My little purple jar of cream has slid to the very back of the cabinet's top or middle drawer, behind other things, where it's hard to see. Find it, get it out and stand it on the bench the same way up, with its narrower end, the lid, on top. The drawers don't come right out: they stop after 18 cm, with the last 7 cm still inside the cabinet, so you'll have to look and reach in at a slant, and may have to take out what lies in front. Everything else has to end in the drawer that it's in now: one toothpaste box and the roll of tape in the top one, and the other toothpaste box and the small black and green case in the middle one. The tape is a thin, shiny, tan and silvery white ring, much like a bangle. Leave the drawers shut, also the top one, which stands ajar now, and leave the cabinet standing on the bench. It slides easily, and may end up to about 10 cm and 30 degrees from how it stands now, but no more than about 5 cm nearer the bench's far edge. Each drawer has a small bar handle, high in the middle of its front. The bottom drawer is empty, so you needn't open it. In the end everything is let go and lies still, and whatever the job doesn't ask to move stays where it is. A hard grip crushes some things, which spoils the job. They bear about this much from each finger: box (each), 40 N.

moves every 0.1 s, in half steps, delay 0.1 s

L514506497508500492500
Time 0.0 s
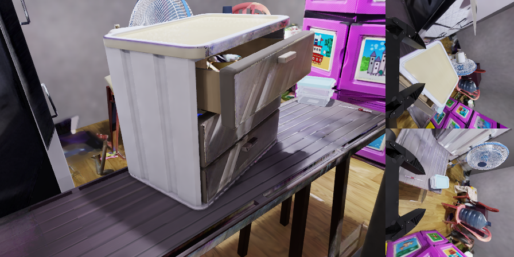C527 R656563496436558551563501578095e725525386 L500498384480558579597502523095e553505291

L528514494517502483500
L544522490528502475493e581538484
L558528490535502467493e606542484
L562538486534498458489
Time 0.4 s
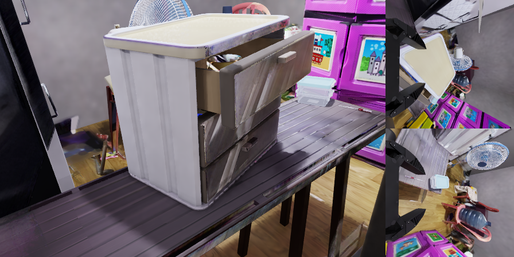C527 R656563496436558551563501578095e725525386 L507500383489547587597485520092e562511290

L568540489535498453492
L565536489531494449490e603524504
L565534491527492448493e605498500
L555538487515488445490
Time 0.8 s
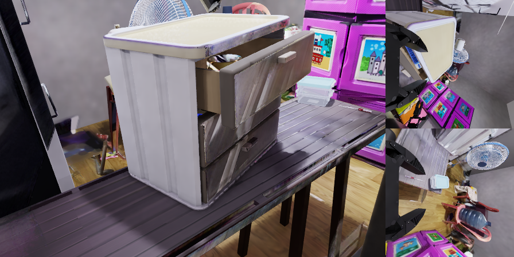C527 R656563496436558551563501578095e725525386 L521507381500527596585450514081e583518290

L554538489511486441493
L549536490506486441491
L547536490500486441494
L548538491500486441491e559404489
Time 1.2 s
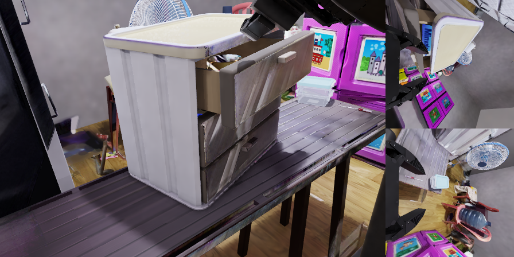C527 R656563496436558551563501578095e725525386 L531513379500519598557419516071e599511289

L549542493500486441493e554404494
L562560500506490443486
L572574507513492445489
L569578515520496458484
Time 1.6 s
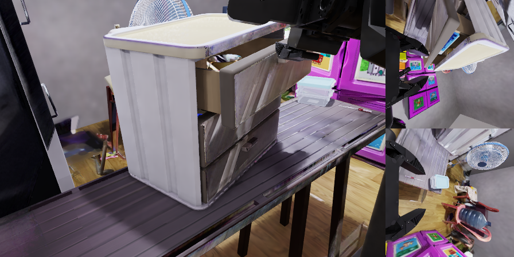C527 R656563496436558551563501578095e725525386 L542523378499516599519403516059e610498289

L561576518524498470489e533526521
L542554520524500484489e514506508
L537542514516500490493
L520520508508500494500
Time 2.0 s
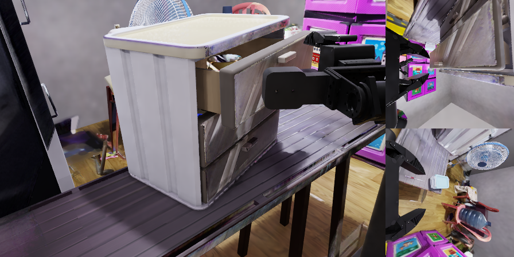C527 R656563496436558551563501578095e725525386 L553537381499502600502400502044e616502293

L506506503
hold
hold
hold
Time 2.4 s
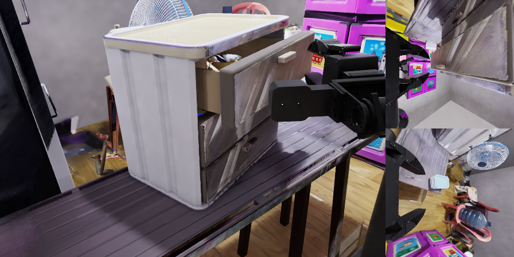C527 R656563496436558551563501578095e725525386 L555539382499500600500400500041e616502293

hold
L490498518500500500495
L480500534500500500495
L479498541500502500493e450486473
L480498540e445478470
L492502528
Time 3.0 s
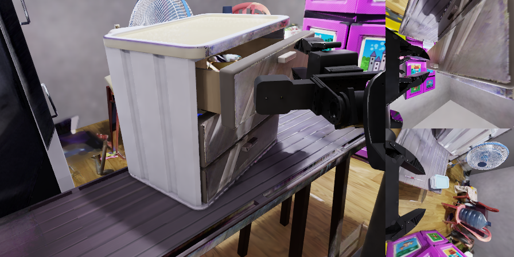C527 R656563496436558551563501578095e725525386 L550538388499500600501400500035e610502290

L493502521
L496502513500500500466e473478487
L499500507500500500466e473468484
L506502500499502499475
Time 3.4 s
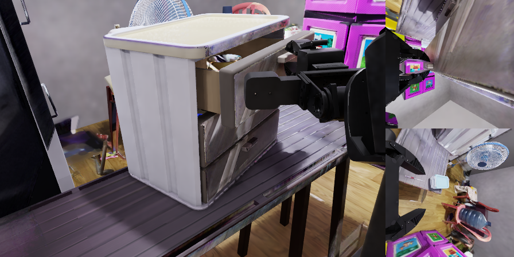C527 R656563496436558551563501578095e725525386 L548538392499500600501400500019e604500288

L506500500500502500488
L506500500500500500488
L504500501500500500488
hold
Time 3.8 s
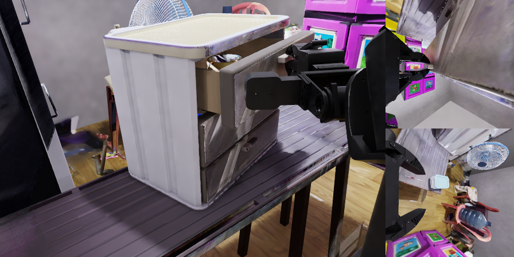C527 R656563496436558551563501578095e725525386 L548538392499500600501400500013e603497287

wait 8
L524500484
L545500466
L559500455e542432508
L562500452e535420510
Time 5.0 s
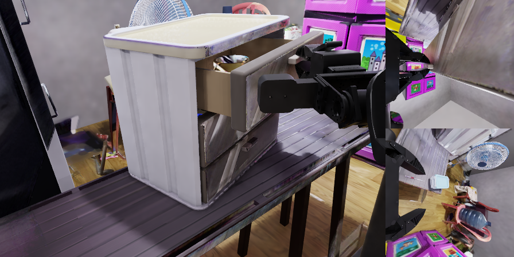C527 R656563496436558551563501578095e725525386 L553538387499500600501400500013e609494289

L564500450
L562500452
L551500460e521438516
L542500469e501438507
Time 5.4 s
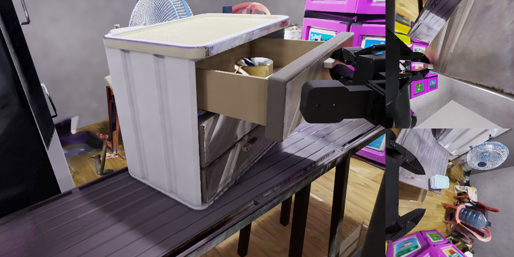C527 R656563496436558551563501578095e725525386 L565538378499500600501400500013e617481292

L525500483
L510500496
hold
hold
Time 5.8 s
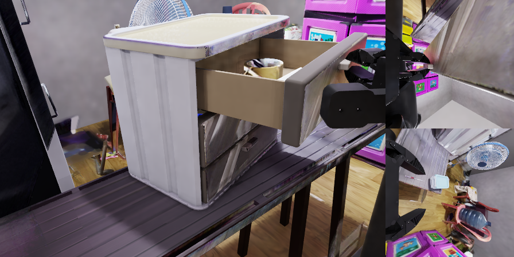C527 R656563496436558551563501578095e725525386 L569538374499500600501400500013e616474292

L482500518
L462500535
L449500545e422514465
L445500550e407510463
L445500550
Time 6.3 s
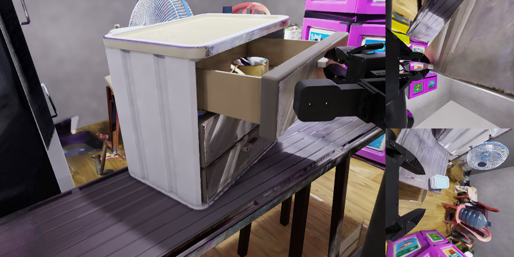C527 R656563496436558551563501578095e725525386 L561538381498500600500400500013e607478288

L443500551
L441500551
L441500551
L441500551
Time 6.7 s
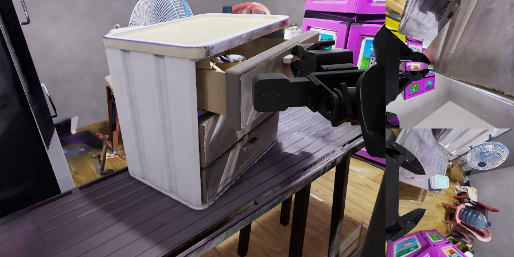C527 R656563496436558551563501578095e725525386 L549538392498500600500400500013e592484284

L441500551
L451500544
L458500537
L472500525
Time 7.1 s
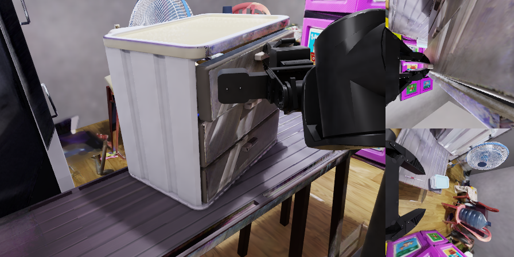C527 R656563496436558551563501578095e725525386 L538538401499500600500400500013e580491283

L484500516
L493500507500502500519
L496500504500502500519
L496500501500500500517
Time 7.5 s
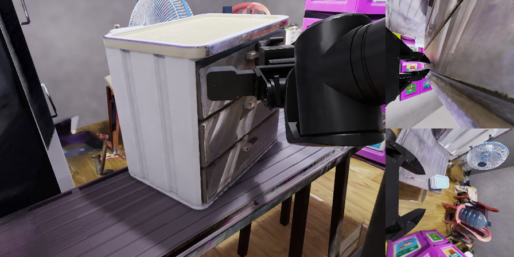C527 R656563496436558551563501578095e725525386 L535538404500500600500400500019e575494283

L493500499499498501507
L493500499
L493500499
L493500499
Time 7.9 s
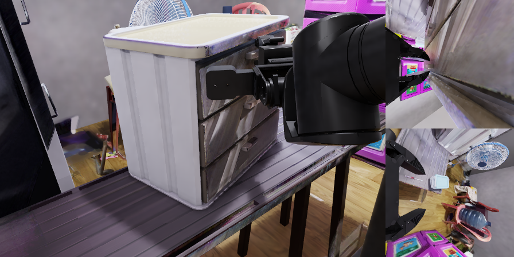C527 R656563496436558551563501578095e725525386 L535538404500500600500400500031e574494283

L496500499
hold
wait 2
L518506482
L541510465
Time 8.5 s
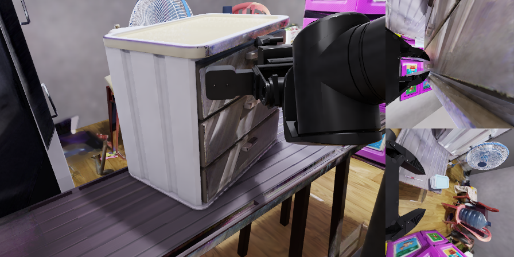C527 R656563496436558551563501578095e725525386 L535538403500500600501400500031e575494283

L541546465500500497505
L527578473500500497505
L508596483500500497507
L503600492501500499505
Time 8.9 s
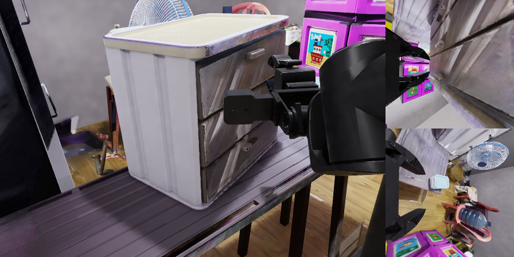C527 R656563496436558551563501578095e725525386 L541549397499501600501400501035e580496283

L501582496501500499506
L501564496
L501532499
L501510501e504516504
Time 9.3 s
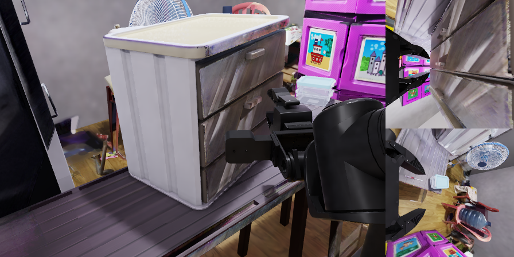C527 R656563496436558551563501578095e725525386 L541564395499501600500400501041e578505285

Le506510503
hold
hold
hold
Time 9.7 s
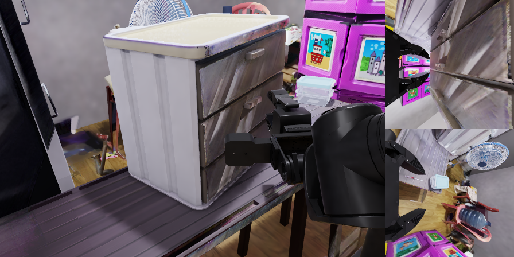C527 R656563496436558551563501578095e725525386 L541565396499500600500400500041e578507286

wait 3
L484502518500500500489
L469504537500500500489
L469500540503500500490
L475500531
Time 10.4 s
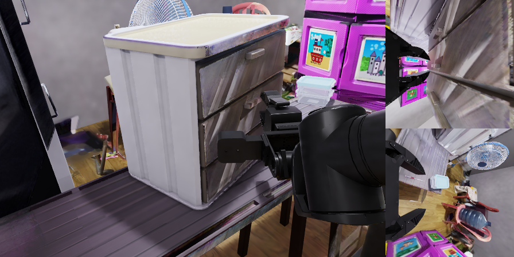C527 R656563496436558551563501578095e725525386 L537566400499501600500400501032e575509287

L486500517500500500474
L493500507500500500475
L497500500500500500483
L497500500500500500494
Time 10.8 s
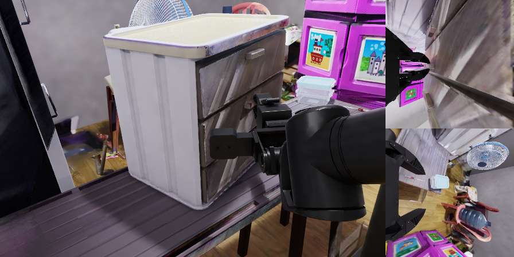C527 R656563496436558551563501578095e725525386 L535566403500500600500400500013e572512288

L497500500500500500494
L497500500500500500494
L520500483
L541500465
L559500449
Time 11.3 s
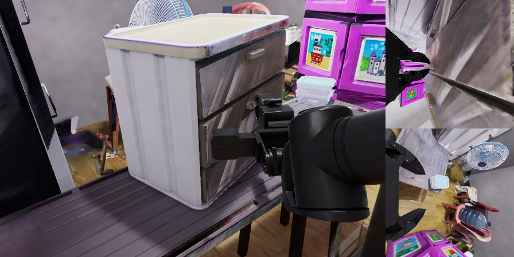C527 R656563496436558551563501578095e725525386 L537566401500500600501400500013e574510287

L562500446
L564500445
L564500445
L564500445
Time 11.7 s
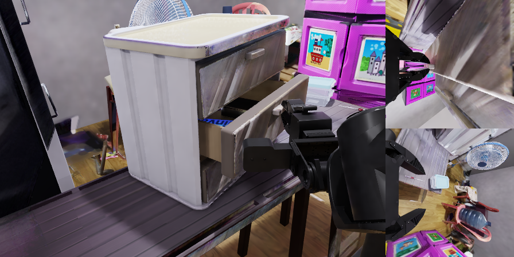C527 R656563496436558551563501578095e725525386 L550566391500500600501400500013e585503285

L562500446e559462500
L562500446e555462501
L562500446
L554500455
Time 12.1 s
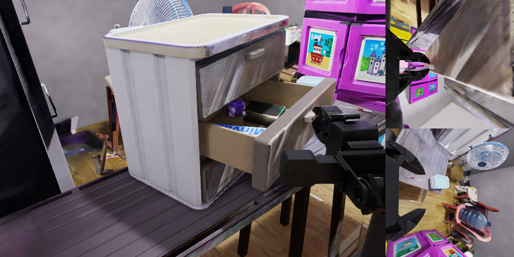C527 R656563496436558551563501578095e725525386 L562566380500500600501400500013e595496285

L542500463
L523500480
L508500492
hold
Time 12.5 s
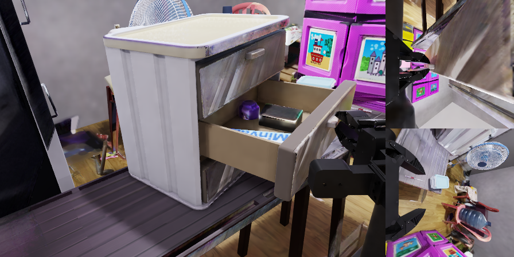C527 R656563496436558551563501578095e725525386 L569566375500500600500400500013e599491285

hold
hold
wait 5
L499498499500500500522
L500498497500500500522
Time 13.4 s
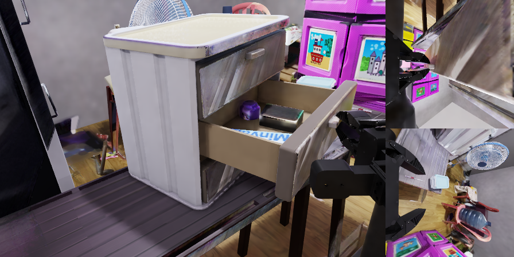C527 R656563496436558551563501578095e725525386 L569566374500500600500400500014e600490285

L516490484499500504526
L531484472497500508515
L523462483489500525514e517422506
L507442504483500542509e518400513
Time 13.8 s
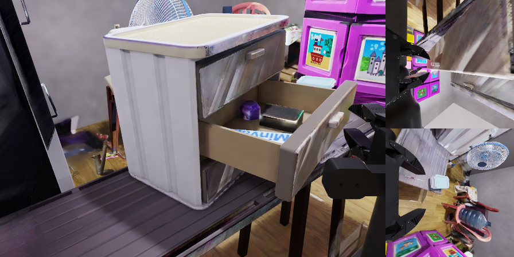C527 R656563496436558551563501578095e725525386 L572563371499503600506400503040e603485286

L503430517480502548511
L499432518477500551508
L489448525475500554511
L482464530472500554508e523426537
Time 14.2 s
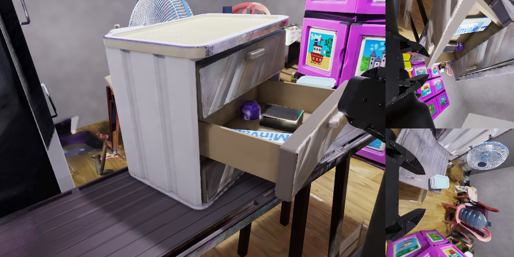C527 R656563496436558551563501578095e725525386 L572551373496517598541410517053e611466292

L475478534470500552510e506444525
L477488537470500547507
L472492540472500548510
L470490541472500551507e496476510
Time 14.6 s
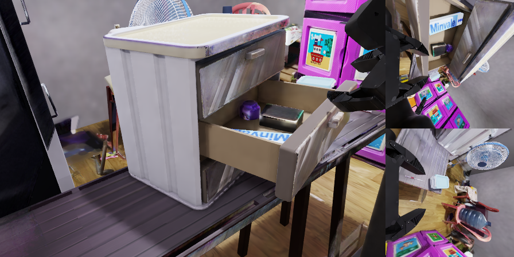C527 R656563496436558551563501578095e725525386 L567549379487536592570438535063e617457298

L465498550473500550509e492502494
L459508558476500550506
L445522575484500544505
L434534586494498537500e463656435
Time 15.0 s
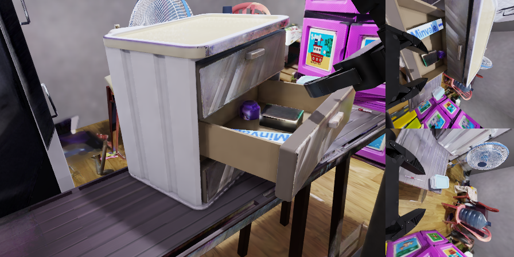C527 R656563496436558551563501578095e725525386 L559552388472548583586475544073e617461297

L434534589500500531500e426670435
L444534585500502528500
L456524564500502523500
L466514548501500516500e431586487
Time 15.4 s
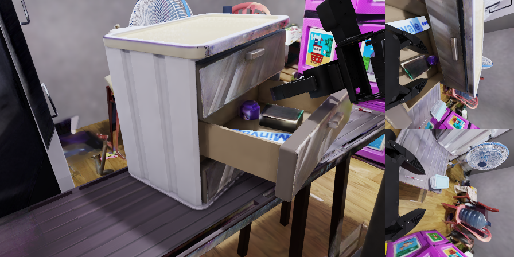C527 R656563496436558551563501578095e725525386 L547560403461544581589496545074e608490288

L482508524501500507500e443540489
L499500513
L501498504
L500496503
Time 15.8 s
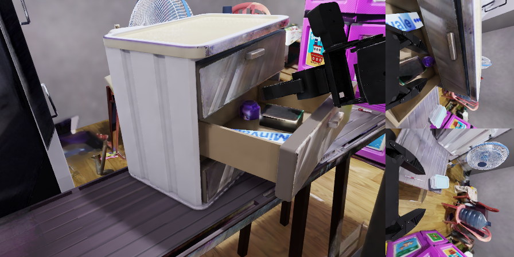C527 R656563496436558551563501578095e725525386 L544562407459542581589500545074e601499287

L500496503
L500496503
L500498503
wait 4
L490510510496492499500
L480522520493484496500
L473524533492478494500e472584517
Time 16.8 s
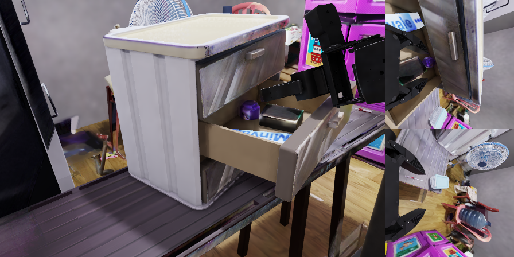C527 R656563496436558551563501578095e725525386 L543564408457544579588500548074e600504288

L468528535490476493500e465602530
L470524541492478492500
L468524541492476492500
L472518537496480496500e476592555
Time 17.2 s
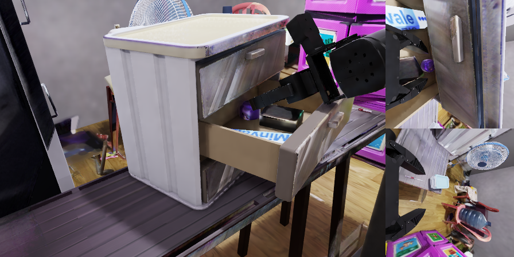C527 R656563496436558551563501578095e725525386 L537571414447554565578500563074e596522294

L476514533499486499500e463562540
L483520520499492499500
L484516518499494499500
L487516513499494499500
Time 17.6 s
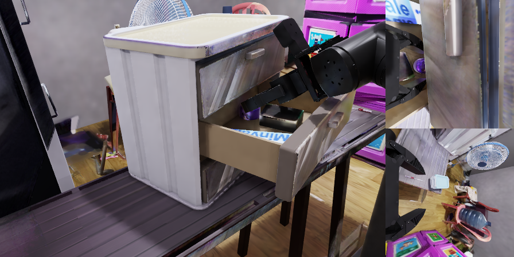C527 R656563496436558551563501578095e725525386 L532575419442556559572500570074e592535302

L486514514500494500500e472520514
L493510507500496500461e466510503
L496504504500498500461
L499502501500500500468
